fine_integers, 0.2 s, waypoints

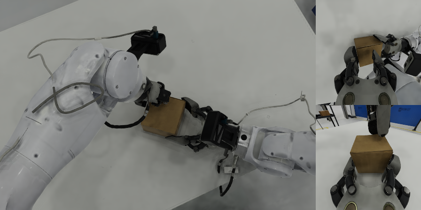R 370 -80 46, 70 71 -9, 71 -70 -1, 91. L 425 -60 98, -12 -40 -91, -64 -67 38, 39. Camera 222 36 908, 22 -11 -97, -44 -90 0
36953,-8002,4641,-18474,-7561,-16757,9132,42527,-5968,9817,25354,-9673,457,3895

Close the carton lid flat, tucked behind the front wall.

36957,-8003,4644,-18473,-7561,-16758,8454,42740,-5794,9705,25393,-9632,487,4002
